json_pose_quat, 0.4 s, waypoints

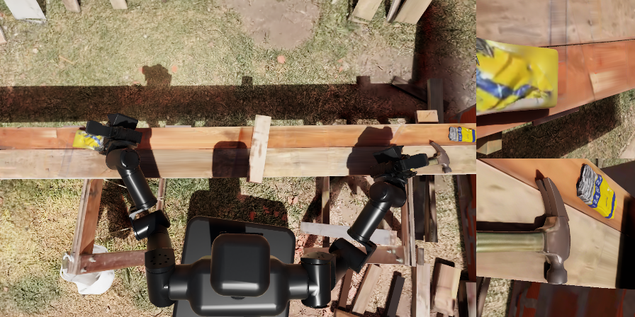R 407 -696 60, 18 -77 -61, -97 -23 0, 52. L 512 547 71, 11 70 -70, 99 -15 0, 105. Camera 149 5 1471, 20 0 -98, 0 -100 0
{"right": {"position": [0.407, -0.696, 0.060], "rotation": [0.276, 0.703, -0.558, 0.345], "gripper": 0.052}, "left": {"position": [0.512, 0.547, 0.071], "rotation": [0.250, -0.701, -0.600, -0.292], "gripper": 0.105}}

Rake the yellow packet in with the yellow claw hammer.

{"right": {"position": [0.382, -0.594, 0.055], "rotation": [0.291, 0.690, -0.549, 0.371], "gripper": 0.064}}
